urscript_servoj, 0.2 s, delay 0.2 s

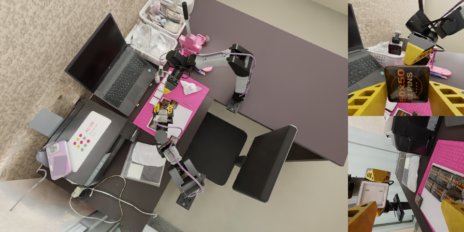R joints 13 105 68 -7 -65 29, 379 -71 180, 9 95 -30, 28 -31 -91, 78. L joints -29 100 37 67 35 -6, 339 12 210, 43 -90 5, -90 -43 6, 48. Camera 145 247 1147, 13 -22 -97, -87 -49 0
servoj([0.2186, 1.8376, 1.1829, -0.1306, -1.1386, 0.5130]) # right
rq_move(45) # right
servoj([-0.5013, 1.7482, 0.6509, 1.1680, 0.6176, -0.1042]) # left
rq_move(125) # left

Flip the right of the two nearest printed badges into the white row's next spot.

servoj([0.2447, 1.7333, 0.8649, 0.7631, -1.0827, 1.3757]) # right
rq_move(41) # right
servoj([-0.4947, 1.7132, 0.6486, 1.2014, 0.6283, -0.0951]) # left
rq_move(143) # left
